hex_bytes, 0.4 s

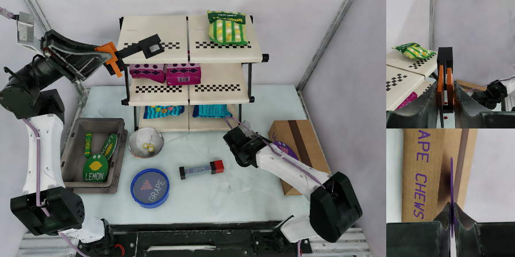R 308 762 422, 64 50 59, 49 -85 18, 3. L -203 350 449, 85 -36 37, 36 -10 -93, 17. Camera 925, 1 83 56, 100 -1 0

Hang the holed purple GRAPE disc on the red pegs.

9787E5666A2BABB8BAFFF800800800800800800FFF
